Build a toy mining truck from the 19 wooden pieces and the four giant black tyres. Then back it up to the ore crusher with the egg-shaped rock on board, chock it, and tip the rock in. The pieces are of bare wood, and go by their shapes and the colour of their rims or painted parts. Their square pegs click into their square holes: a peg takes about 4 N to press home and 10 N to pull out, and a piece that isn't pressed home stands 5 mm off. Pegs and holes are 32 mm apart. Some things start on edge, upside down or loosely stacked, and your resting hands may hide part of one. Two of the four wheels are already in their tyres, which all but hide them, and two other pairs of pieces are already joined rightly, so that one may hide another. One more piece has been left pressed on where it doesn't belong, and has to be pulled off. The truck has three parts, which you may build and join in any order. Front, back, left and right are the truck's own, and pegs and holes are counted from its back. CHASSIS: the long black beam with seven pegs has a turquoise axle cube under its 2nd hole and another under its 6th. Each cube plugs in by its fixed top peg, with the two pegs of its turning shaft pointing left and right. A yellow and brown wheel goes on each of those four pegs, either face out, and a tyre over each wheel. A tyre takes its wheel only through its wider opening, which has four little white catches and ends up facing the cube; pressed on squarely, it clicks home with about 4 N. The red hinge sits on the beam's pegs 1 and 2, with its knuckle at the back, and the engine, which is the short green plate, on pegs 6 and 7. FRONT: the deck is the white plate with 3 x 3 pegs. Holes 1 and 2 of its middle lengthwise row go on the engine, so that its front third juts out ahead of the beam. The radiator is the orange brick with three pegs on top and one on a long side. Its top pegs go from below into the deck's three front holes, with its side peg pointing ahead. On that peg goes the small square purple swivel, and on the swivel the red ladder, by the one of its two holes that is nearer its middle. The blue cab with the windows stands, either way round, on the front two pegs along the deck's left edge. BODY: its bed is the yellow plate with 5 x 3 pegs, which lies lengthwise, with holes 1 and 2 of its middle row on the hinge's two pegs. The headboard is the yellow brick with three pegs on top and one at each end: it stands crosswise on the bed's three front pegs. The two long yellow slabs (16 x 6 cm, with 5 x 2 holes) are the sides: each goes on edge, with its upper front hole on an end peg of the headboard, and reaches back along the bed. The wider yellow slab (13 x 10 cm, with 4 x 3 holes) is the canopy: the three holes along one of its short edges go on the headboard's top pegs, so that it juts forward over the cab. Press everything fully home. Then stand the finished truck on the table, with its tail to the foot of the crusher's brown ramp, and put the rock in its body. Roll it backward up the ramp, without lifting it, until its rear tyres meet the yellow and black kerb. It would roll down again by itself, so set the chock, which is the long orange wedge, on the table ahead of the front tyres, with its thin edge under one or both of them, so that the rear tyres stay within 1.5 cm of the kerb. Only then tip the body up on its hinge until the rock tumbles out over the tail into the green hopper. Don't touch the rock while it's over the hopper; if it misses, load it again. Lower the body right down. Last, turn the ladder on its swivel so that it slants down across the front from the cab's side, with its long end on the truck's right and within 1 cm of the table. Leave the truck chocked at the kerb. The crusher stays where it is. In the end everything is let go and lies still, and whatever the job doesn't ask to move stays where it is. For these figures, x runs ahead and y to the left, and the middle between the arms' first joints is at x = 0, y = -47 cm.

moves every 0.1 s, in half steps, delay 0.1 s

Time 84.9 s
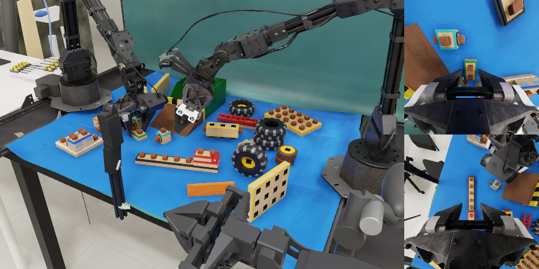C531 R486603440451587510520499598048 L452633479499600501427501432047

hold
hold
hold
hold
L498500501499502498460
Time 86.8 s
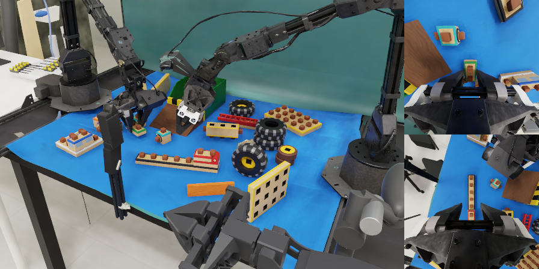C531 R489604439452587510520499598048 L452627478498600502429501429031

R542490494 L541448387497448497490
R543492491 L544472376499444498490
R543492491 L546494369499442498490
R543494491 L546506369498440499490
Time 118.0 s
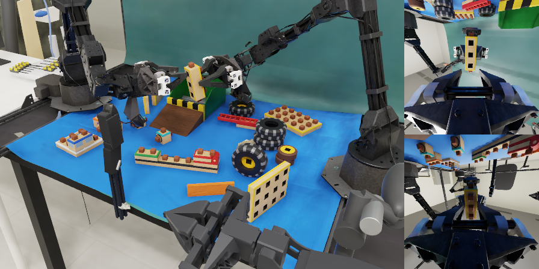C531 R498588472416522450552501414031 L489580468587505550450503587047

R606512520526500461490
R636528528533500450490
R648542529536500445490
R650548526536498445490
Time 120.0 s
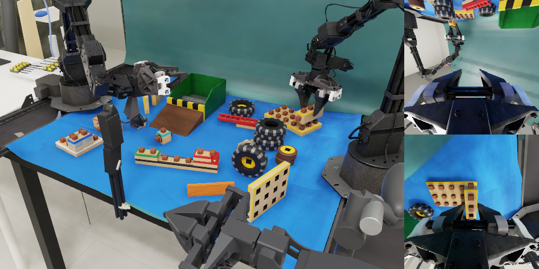C531 R584618486499600500561501420031 L489579468587505550450503587047

R506508500
R504508499
R502506499
R502504499
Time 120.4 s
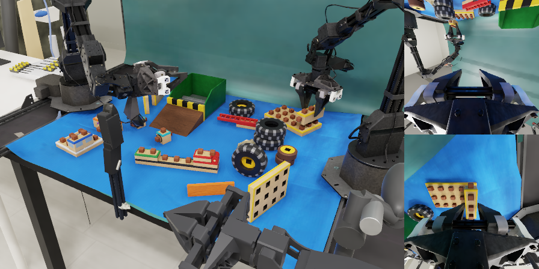C531 R584619486500600500560500420031 L489579468587505550450503587047

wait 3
R499504498
R499506498
R500506500
R500506500
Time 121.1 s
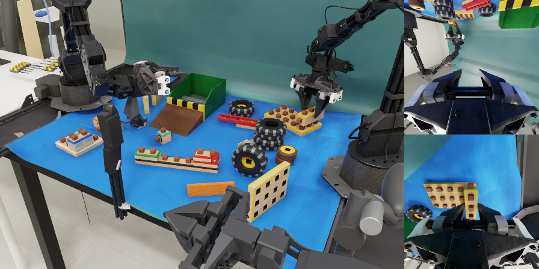C531 R585620486500600500560500420031 L489579468587505550450503587047

hold
R498502501
R498502501
R498502501
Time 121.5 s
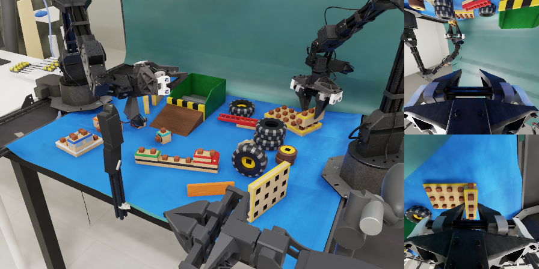C531 R585621486500600500560500420031 L489579468587505550450503587047

R500504500
hold
R500504500
hold
hold
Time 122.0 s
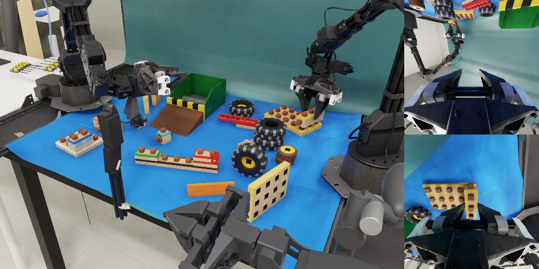C531 R585621486500600500560500420031 L489579468587505550450503587047

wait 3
R498500501
R500502500
R500504500
R499504498
R499504498
R498504501
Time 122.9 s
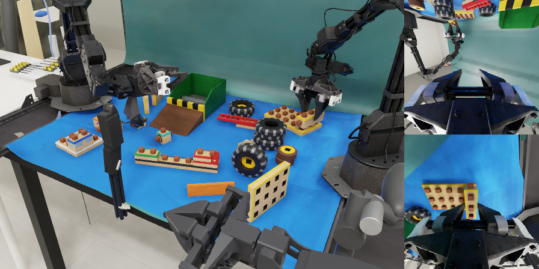C531 R585622486500600500560500420031 L489579468587505550450503587047

R498504501
hold
R500504500
R499506498
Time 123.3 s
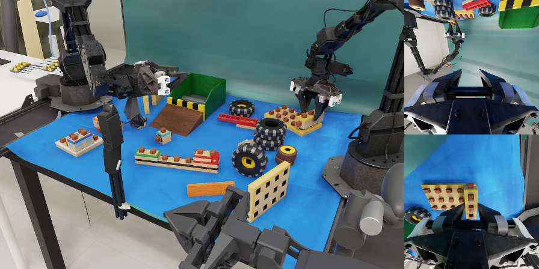C531 R584623486500600500560500420031 L489579468587505550450503587047

R498504501
hold
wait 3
R500506500
R502510499
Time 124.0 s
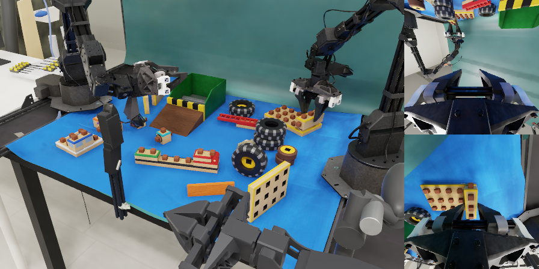C531 R584623486500600500560500420031 L489579468587505550450503587047

R502514499
R502516499
R500518500
R500520500
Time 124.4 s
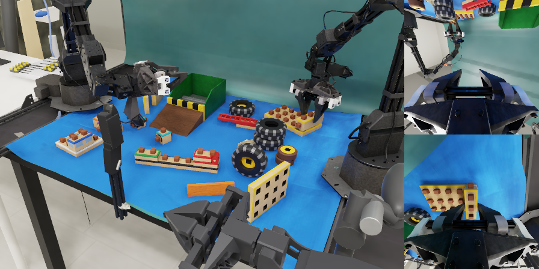C531 R584624486500600500560500420031 L489579468587505550450503587047

R500516500
R500512500
R500512500
R500512500
R500506500
R500498500
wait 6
R500500500500500500517
R500500500500500500517
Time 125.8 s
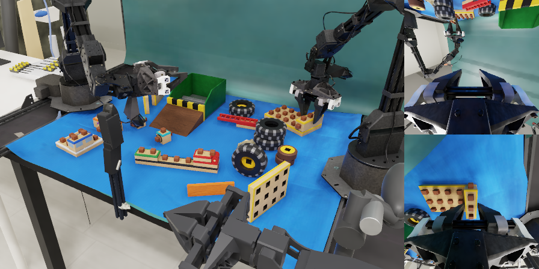C531 R584625486500600500560500420032 L489579468587505550450503587047

R500500500500500500514
hold
hold
hold
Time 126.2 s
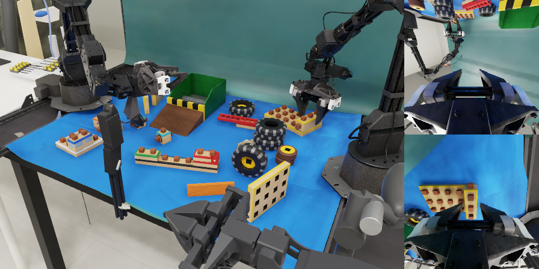C531 R584625486500600500560500420046 L489579468587505550450503587047

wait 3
R500482500
R500464500
R501448502
R499438511507502502500
R498454513507502502500
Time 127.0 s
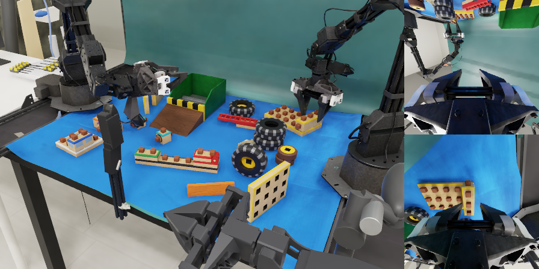C531 R585620484500600497560498420046 L489579468587505550450503587047

R500472513507502502500
R500482513
R499484511
R497484511
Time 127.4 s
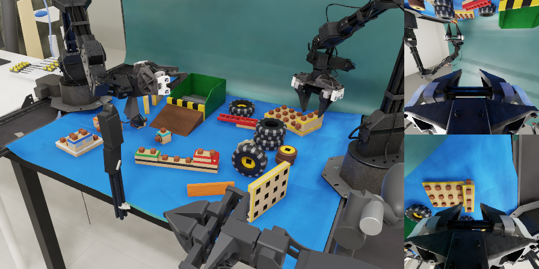C531 R585618484500600498560498420046 L489579468587505550450503587047

R500486513
R499490511
R500494506
R499496502
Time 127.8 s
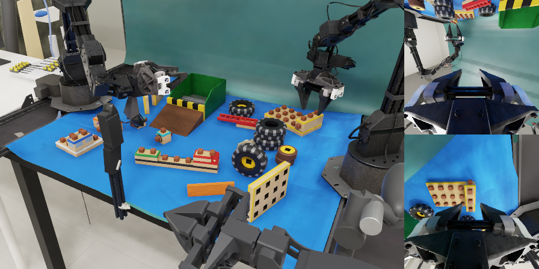C531 R585616485499600500560500420046 L489579468587505550450503587047

hold
hold
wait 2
L512510492479490500500
L522520483458480500500
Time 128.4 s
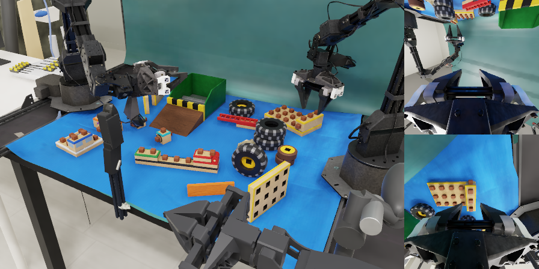C531 R585616486499600500560501420046 L489579467586507551449506586047

L533536471434468501500
L545548468416460500500
L549552462408456500500
L551552460404454502500
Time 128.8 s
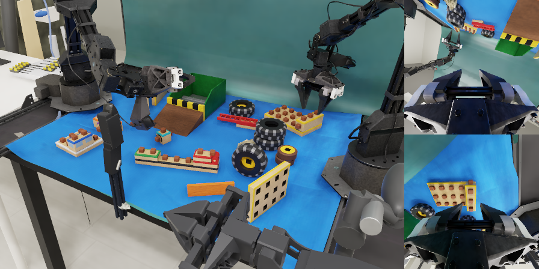C531 R585616486499600500559501420046 L495585461574533558433543561047

L550552458404454502500
L550552458404454500500
L549550456404454500500
L549548454402456500500
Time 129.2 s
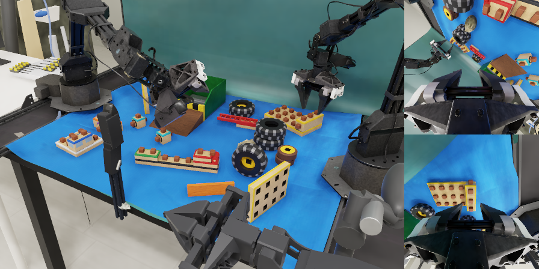C531 R585616486499600500559501420046 L503593453559565548424565507047

L553546453401456498500
L552546451401456498500
L554544450401456498500
L552542449401456498500
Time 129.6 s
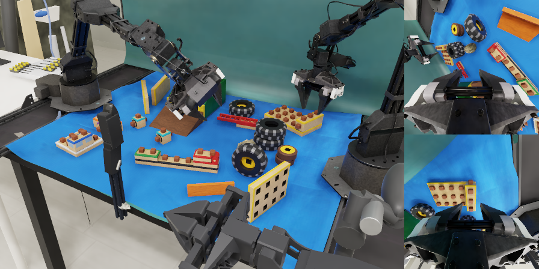C531 R585616486499600500559501420046 L511601444552584516431552449047

L550542452402456500500
L550538452401456498500
L542524465422466498500
L529510472441476497500
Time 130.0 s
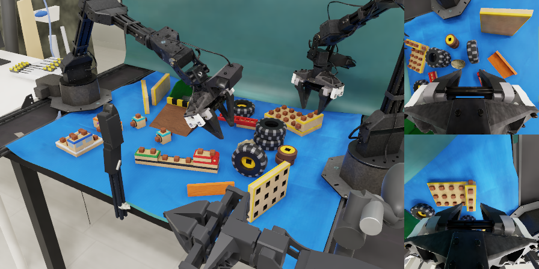C531 R585616486499600500559501420046 L520609436552583482450513414047

L514498485466488498500
L507492494483494499500
L504490499494498500500
L505486503496498499500
